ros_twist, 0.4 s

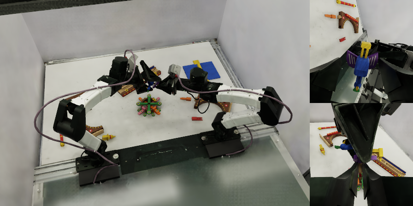R 196 -35 257, 46 89 -6, 87 -43 22, 7. L 209 -15 262, 25 -90 -37, -21 -42 88, 82. Camera -595 162 1148, 61 -14 -78, -22 -98 0

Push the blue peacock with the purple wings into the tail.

right_twist: {linear: {x: 0.000, y: 0.001, z: -0.002}, angular: {x: -0.01, y: 0.01, z: 0.01}}
right_gripper: {position: 0.000}
left_twist: {linear: {x: 0.001, y: 0.000, z: 0.000}, angular: {x: -0.04, y: -0.03, z: -0.03}}
left_gripper: {position: 0.082}
